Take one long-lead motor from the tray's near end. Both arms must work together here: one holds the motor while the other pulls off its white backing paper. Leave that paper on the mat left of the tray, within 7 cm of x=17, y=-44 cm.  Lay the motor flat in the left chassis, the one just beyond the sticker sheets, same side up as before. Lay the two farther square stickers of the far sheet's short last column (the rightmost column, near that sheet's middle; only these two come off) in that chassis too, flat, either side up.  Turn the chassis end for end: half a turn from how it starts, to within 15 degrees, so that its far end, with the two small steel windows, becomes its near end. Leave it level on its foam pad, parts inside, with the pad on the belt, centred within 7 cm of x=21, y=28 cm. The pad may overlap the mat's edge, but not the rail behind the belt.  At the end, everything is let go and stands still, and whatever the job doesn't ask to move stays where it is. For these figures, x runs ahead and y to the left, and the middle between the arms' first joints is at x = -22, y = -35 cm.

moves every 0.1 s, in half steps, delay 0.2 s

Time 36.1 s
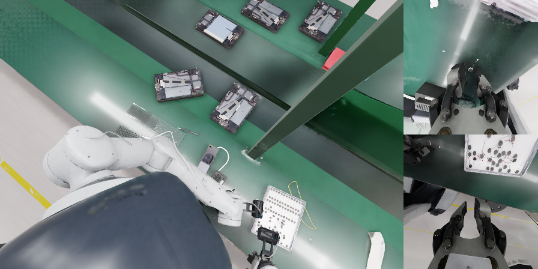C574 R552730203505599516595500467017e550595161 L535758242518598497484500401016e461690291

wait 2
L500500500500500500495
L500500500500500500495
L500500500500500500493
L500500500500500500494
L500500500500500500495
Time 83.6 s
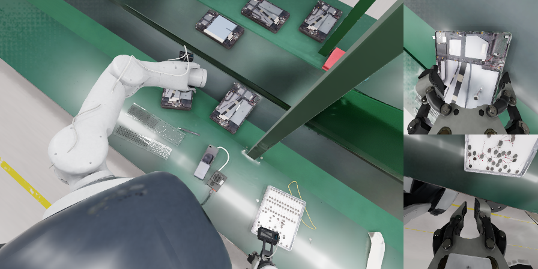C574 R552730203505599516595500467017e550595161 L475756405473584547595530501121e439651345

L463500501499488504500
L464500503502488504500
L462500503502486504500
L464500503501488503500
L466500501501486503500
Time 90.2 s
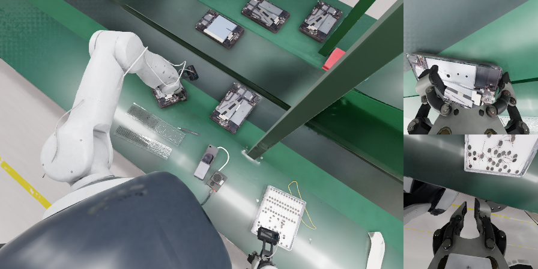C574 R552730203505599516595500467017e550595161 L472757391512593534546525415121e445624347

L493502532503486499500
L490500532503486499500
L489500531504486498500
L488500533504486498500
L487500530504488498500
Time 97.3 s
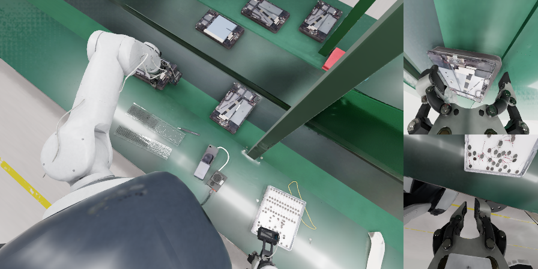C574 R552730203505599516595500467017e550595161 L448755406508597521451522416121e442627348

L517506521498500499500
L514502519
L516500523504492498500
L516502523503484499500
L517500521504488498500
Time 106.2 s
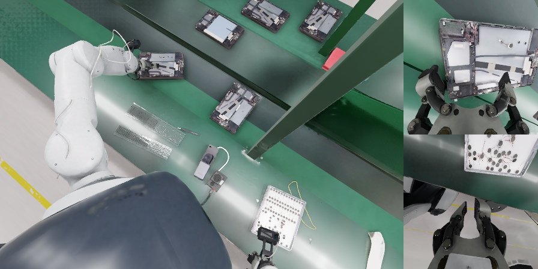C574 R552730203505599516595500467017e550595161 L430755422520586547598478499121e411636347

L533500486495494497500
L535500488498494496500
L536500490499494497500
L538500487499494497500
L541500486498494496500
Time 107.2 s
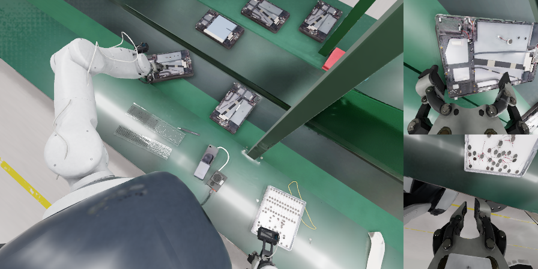C574 R552730203505599516595500467017e550595161 L442756418515587547596476513121e411635347

L492454497
L486420500
L496442502
L507480500
L504498498
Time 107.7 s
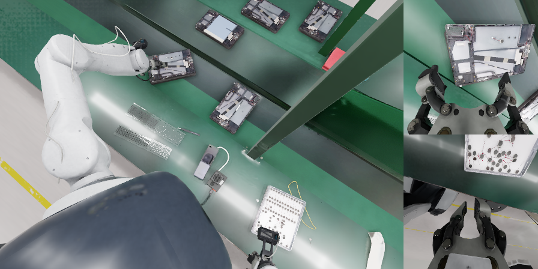C574 R552730203505599516595500467017e550595161 L442746417515587547596476512121e404630346

hold
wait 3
L494500506490496500500
L489500512480494501500
L490506522482494502500
L491516520483494503500
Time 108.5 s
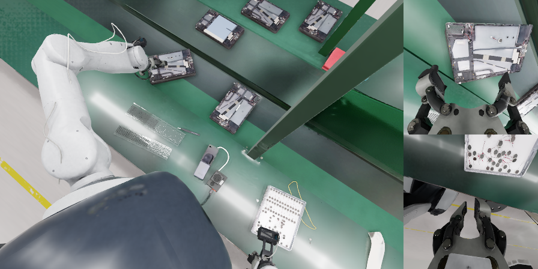C574 R552730203505599516595500467017e550595161 L441745417515590542596476515121e404630345

L491520513486496503500
L492524509
L495528504
L498532499
L500532500
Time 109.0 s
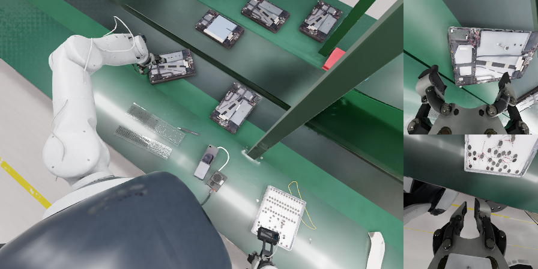C574 R552730203505599516595500467017e550595161 L440749420514594532595479522121e413633348

L500526500
L504522501501500498500
L511522502
L518516502502500494500
L525510505502500489500
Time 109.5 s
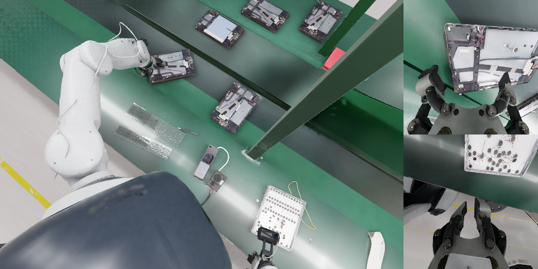C574 R552730203505599516595500467017e550595161 L441756421514594532595478522121e417638348

L524504497501494496500
L525502488500488500500
L534500482498488499500
L525498488499494497500
L514494493
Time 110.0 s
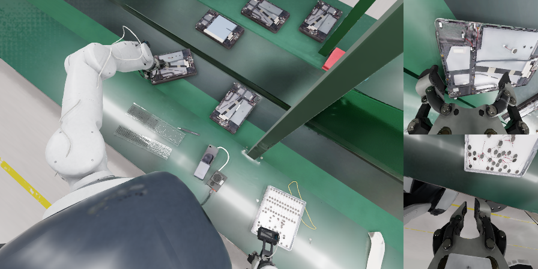C574 R552730203505599516595500467017e550595161 L444758420514593534593476527121e419639348

L505490496
L497454498
L489420498
L498442503
L508480503
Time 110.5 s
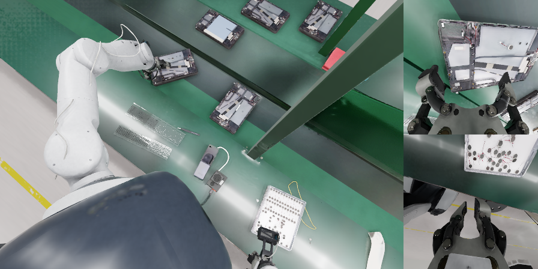C574 R552730203505599516595500467017e550595161 L445752418514593534593476528121e415635348

L504498498
hold
hold
hold
L512500501501504506500
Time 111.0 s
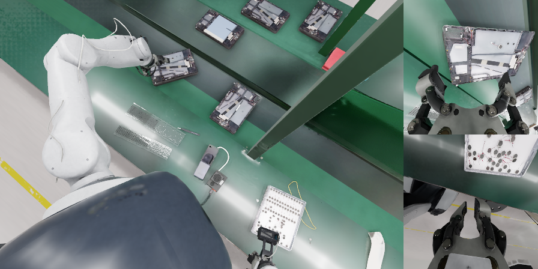C574 R552730203505599516595500467017e550595161 L445747418515593534592474528121e410631347

L522500503505508511500
L534498504506510509500
L533498501506510509500
L532498502505510511500
L535498502505510511500
L533496505505510511500
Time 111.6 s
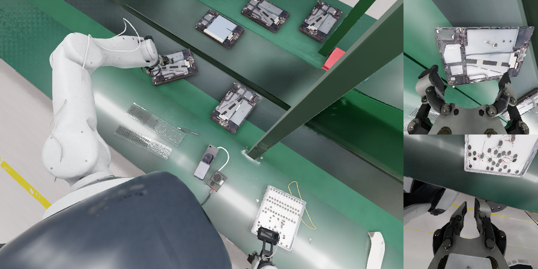C574 R552730203505599516595500467017e550595161 L450747419509592537596482521121e414631348

L528498505506508509500
L530498506506508509500
L529498503505510511500
L532498502505510511500
L531498504507510512500
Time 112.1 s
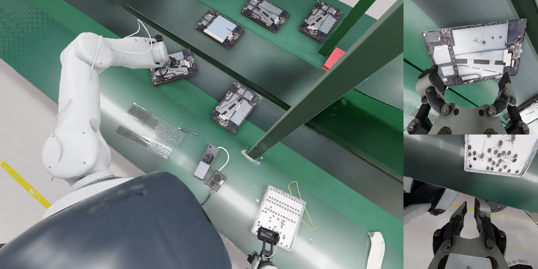C574 R552730203505599516595500467017e550595161 L457747419504591541599490513121e421632349

L530498506506510509500
L528500505506508509500
L528500505507508512500
L532502502504510512500
L531500504505510511500
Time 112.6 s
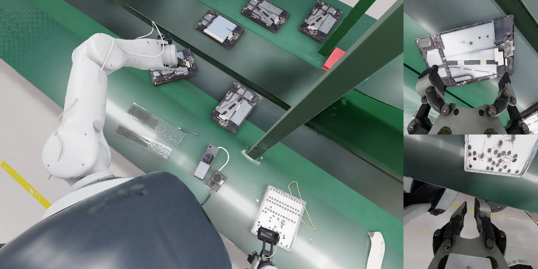C574 R552730203505599516595500467017e550595161 L464746420499589545600499505121e428633349

L527500504505508511500
L525502502505508511500
L529504503507510512500
L529504503507510512500
L529504503505510511500
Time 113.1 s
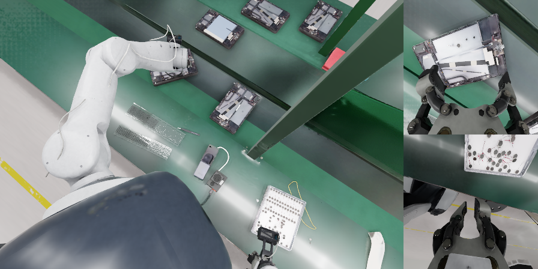C574 R552730203505599516595500467017e550595161 L471746421494587549600509497121e437634349

L525502502505510511500
L525504502505508511500
L528506502505508511500
L527506504505510511500
L522506503506508509500
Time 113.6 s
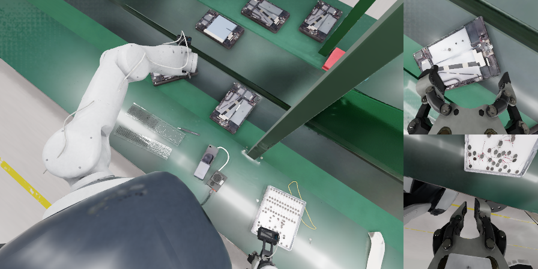C574 R552730203505599516595500467017e550595161 L478747422490584554598519490121e446638347

L521504502504506508500
L519504501503506507500
L509508501
L500514500
L497516501
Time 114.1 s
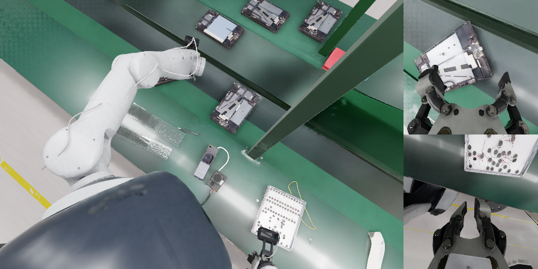C574 R552730203505599516595500467017e550595161 L484748422488581557595525485121e452641344

L501516498
L501514498
L502514497
L503512499
L504510498
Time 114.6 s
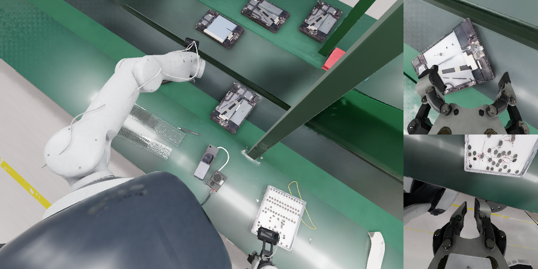C574 R552730203505599516595500467017e550595161 L483751423487581558595526485121e453645343

L501508498
L502510497
L504510498
L504508498
L501508498
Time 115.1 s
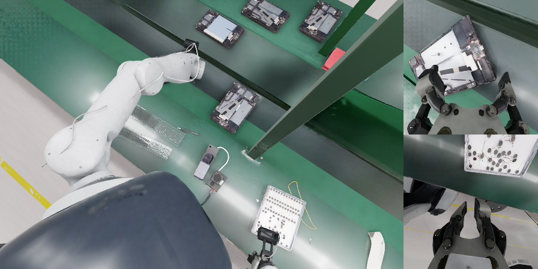C574 R552730203505599516595500467017e550595161 L483754423487581558595526485121e454647342

L499508497
L499510497
L500508500
L498508499
L499508497
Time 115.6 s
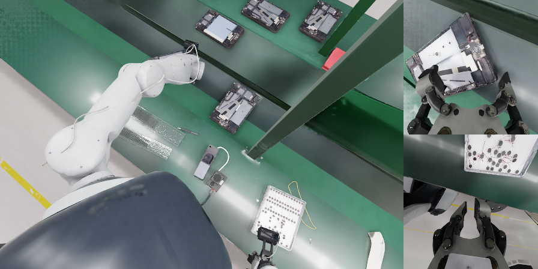C574 R552730203505599516595500467017e550595161 L482755423487581558595526484121e454649341

L502506497
L504502498
hold
hold
hold
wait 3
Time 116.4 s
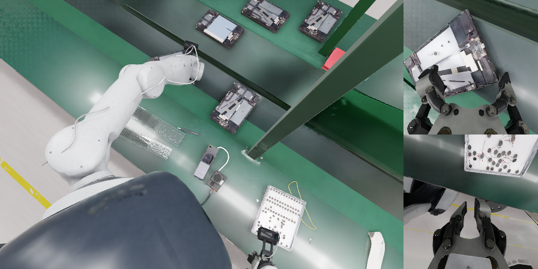C574 R552730203505599516595500467017e550595161 L482756423487581558595526485121e454650341

hold
L497500501
L494500501
L494500501
L493500500
L493500500
L491498499
L492498497
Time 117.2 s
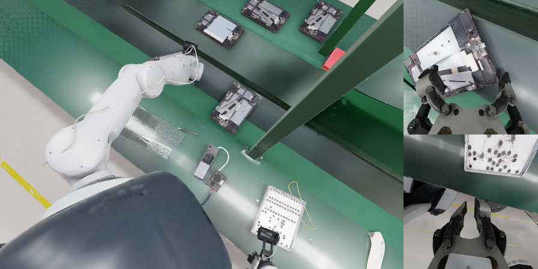C574 R552730203505599516595500467017e550595161 L481757422488581558595526484121e454650341

L491500499
L491500499
L489500498
L489500498
L489500498
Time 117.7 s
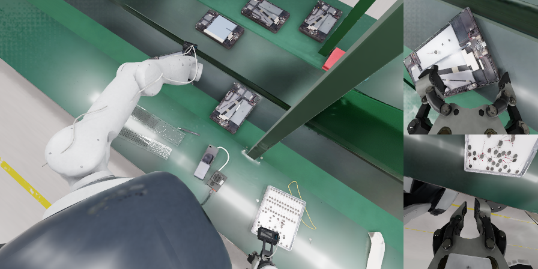C574 R552730203505599516595500467017e550595161 L481756422488581558595526484121e453649342

L488500497
L488500497
L488500497
L491500499
L493500500
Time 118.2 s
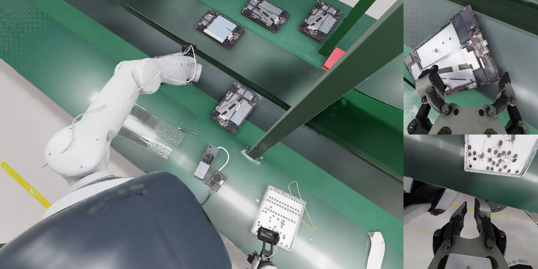C574 R552730203505599516595500467017e550595161 L480756421488581558595525484121e452647343

L493500500
L493500500
L494500501
L494500501
L494500501
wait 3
L503496499
L508492498
L512456493
L515420488
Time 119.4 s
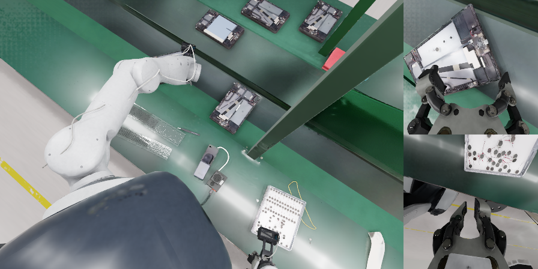C574 R552730203505599516595500467017e550595161 L479756421487581558595526485121e450645343

L511400473
L500398457
L488414436
L484426424
L494460448
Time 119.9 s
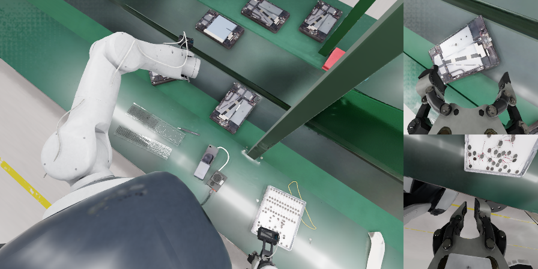C574 R552730203505599516595500467017e550595161 L476737414485580558595528486121e440628348

L511484483
L511494502
L511496502
L509496501
L509496501
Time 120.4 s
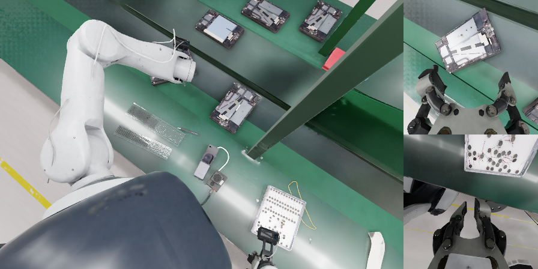C574 R552730203505599516595500467017e550595161 L473730406486581557595527485121e430621349

L507498500
L504498501
hold
hold
hold
hold
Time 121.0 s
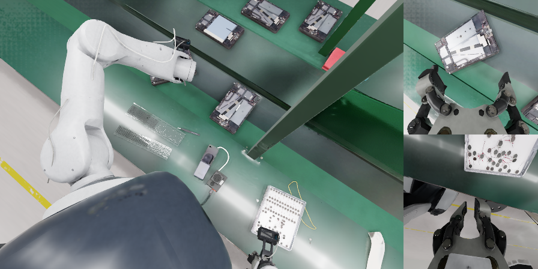C574 R552730203505599516595500467017e550595161 L474729406487581558595526485121e430620349

hold
hold
hold
hold
hold
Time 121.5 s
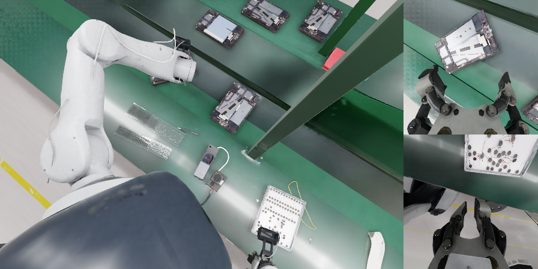C574 R552730203505599516595500467017e550595161 L474729406487581558595526485121e430620349

hold
hold
hold
hold
hold
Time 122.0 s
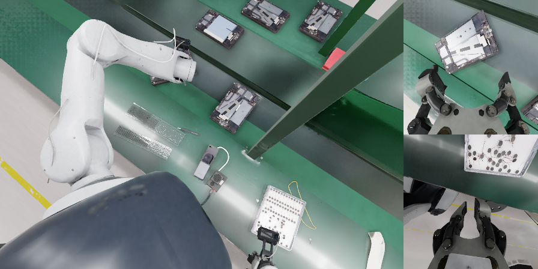C574 R552730203505599516595500467017e550595161 L474729406487581558595526485121e430620349

done
